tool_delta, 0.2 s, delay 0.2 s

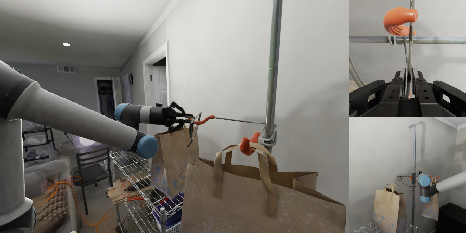R 57 96 537, 99 11 -13, 11 -99 -1, 9. Camera 554, -1 16 99, 100 3 0

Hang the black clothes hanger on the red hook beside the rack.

R500486506499500500491
